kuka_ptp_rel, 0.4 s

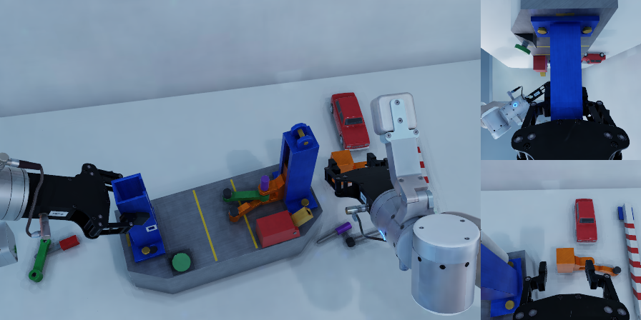R joints 48 38 -65 -102 86 22 -60, 567 -124 105, 83 4 -56, 5 -100 1, 50. L joints -100 48 120 -69 108 3 59, 516 181 157, 15 -78 -60, 98 18 0, 34. Camera 193 86 731, 54 -7 -84, -13 -99 0

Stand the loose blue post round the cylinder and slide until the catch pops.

R: GRIP(49.4)
L: PTP_REL {A1 -0.90, A2 -0.65, A3 0.24, A4 -0.77, A5 0.85, A6 -1.55, A7 -0.85}
L: GRIP(0.0)
